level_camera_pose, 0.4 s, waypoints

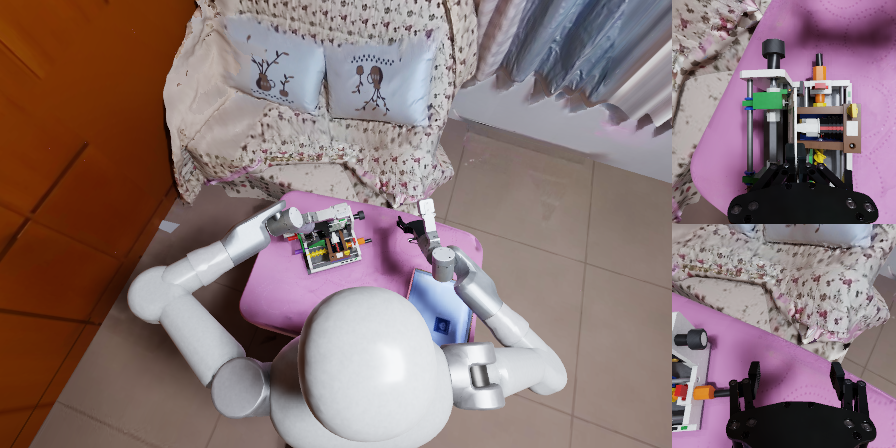R 238 1034 438, -16 57 81, 98 -1 20, 69. L -42 1039 413, 44 85 30, 27 19 -94, 2. Camera 1262, -1 93 37, 100 2 0
R560759360484557581598499520069 L490760353544585530527519406002

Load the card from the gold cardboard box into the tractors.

L489762354544586528527517405000
